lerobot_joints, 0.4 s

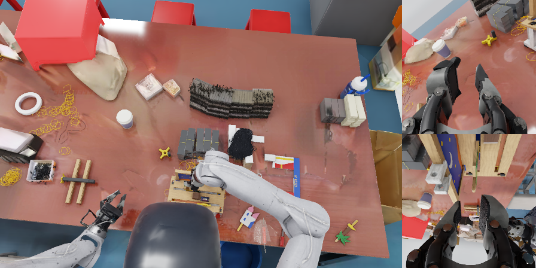R joints -9 -62 8 -95 158 17 -71, 426 1 236, 13 32 -94, -99 10 -10, 25. L joints 79 -21 -23 -103 53 40 36, 363 277 171, 93 -35 -10, -35 -80 -48, 19. Camera 58 -50 1396, 44 2 -90, 8 -100 1
{"right_j1.pos": -8.6, "right_j2.pos": -62.2, "right_j3.pos": 8.1, "right_j4.pos": -95.0, "right_j5.pos": 158.1, "right_j6.pos": 17.2, "right_j7.pos": -71.3, "right_grip.pos": 21, "left_j1.pos": 79.2, "left_j2.pos": -20.8, "left_j3.pos": -22.8, "left_j4.pos": -103.1, "left_j5.pos": 53.0, "left_j6.pos": 40.0, "left_j7.pos": 35.8, "left_grip.pos": 16}

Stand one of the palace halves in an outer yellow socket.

{"right_j1.pos": -15.8, "right_j2.pos": -46.7, "right_j3.pos": 7.0, "right_j4.pos": -114.5, "right_j5.pos": 140.1, "right_j6.pos": 4.5, "right_j7.pos": -58.5, "right_grip.pos": 23, "left_j1.pos": 79.2, "left_j2.pos": -20.8, "left_j3.pos": -22.8, "left_j4.pos": -103.1, "left_j5.pos": 53.0, "left_j6.pos": 40.0, "left_j7.pos": 35.8, "left_grip.pos": 16}
